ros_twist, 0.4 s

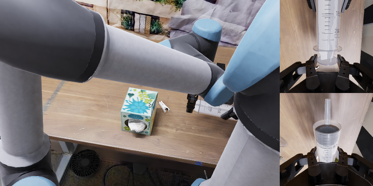R 436 -192 124, 5 49 -87, -100 10 0, 46. L 448 -73 122, -1 0 -100, -100 9 1, 48. Camera -119 0 713, 70 13 -70, 18 -98 -1

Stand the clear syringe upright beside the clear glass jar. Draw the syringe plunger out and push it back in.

right_twist: {linear: {x: 0.000, y: 0.000, z: 0.002}, angular: {x: 0.00, y: 0.00, z: 0.00}}
right_gripper: {position: 0.006}
left_twist: {linear: {x: 0.000, y: 0.000, z: 0.000}, angular: {x: 0.00, y: 0.00, z: 0.00}}
left_gripper: {position: 0.072}
